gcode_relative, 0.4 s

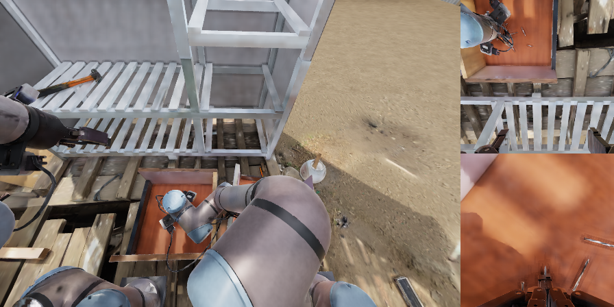R 309 203 48, 7 6 -100, 78 62 10, 1. L 378 367 553, 47 0 -88, 0 100 0, 87. Camera 86 3 897, 59 -2 -81, -2 -100 1

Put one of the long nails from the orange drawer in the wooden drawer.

T1 G91 G1 X0.0 Y0.0 Z0.0 A0.0 B-0.2 C0.1 S16.2
T2 G91 G1 X0.0 Y0.0 Z0.0 A0.0 B0.0 C0.0 S87.5
